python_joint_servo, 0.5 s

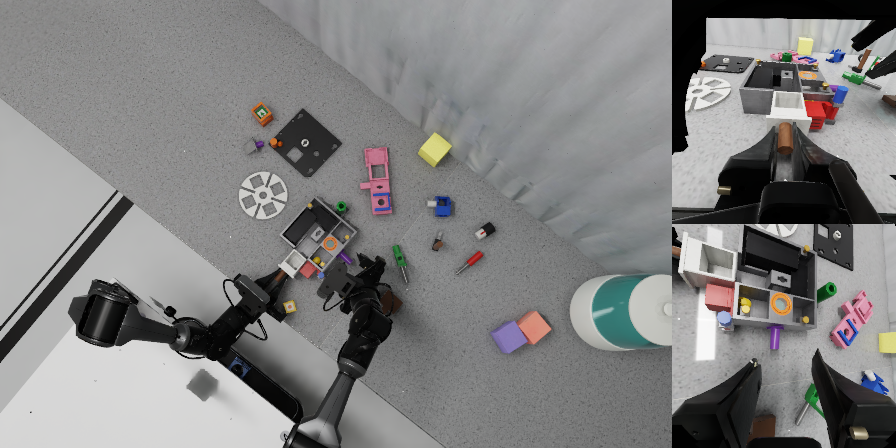R joints 12 101 -81 28 51 -93, 416 -130 86, 37 45 -82, 91 1 41, 53. L joints -70 106 -49 -85 -60 37, 299 -1 32, 94 -5 -34, -5 -100 0, 14. Camera 274 -165 1503, 13 9 -99, 61 -79 1
right.servo_j([0.207, 1.758, -1.411, 0.482, 0.889, -1.623])
right.gripper.move(0.053)
left.servo_j([-1.226, 1.854, -0.855, -1.486, -1.045, 0.650])
left.gripper.move(0.014)

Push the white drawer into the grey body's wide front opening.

left.servo_j([-1.200, 1.862, -0.861, -1.464, -1.027, 0.649])
left.gripper.move(0.000)
